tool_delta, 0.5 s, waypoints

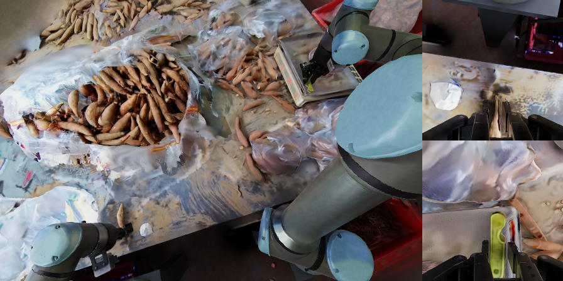R 384 631 532, 0 100 1, -99 0 -12, 27. L -312 733 -35, 0 100 0, -91 0 -42, 20. Camera 1536, -1 92 39, 100 1 0

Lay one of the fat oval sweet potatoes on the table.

R502502474500501500509 L500501468500500501527
